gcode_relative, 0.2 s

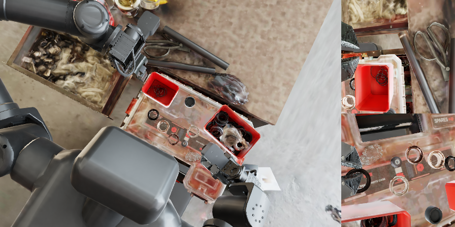R 204 -168 35, 9 41 -91, 97 -22 -1, 10. L 313 171 161, 0 0 -100, -4 -100 0, 15. Camera 148 -50 1061, 12 7 -99, 50 -87 0

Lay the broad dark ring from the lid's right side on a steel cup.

T1 G91 G1 X-7.1 Y23.4 Z2.0 A-0.1 B0.1 C2.9 S0.0
T2 G91 G1 X0.0 Y0.0 Z0.0 A0.0 B0.0 C0.0 S16.4
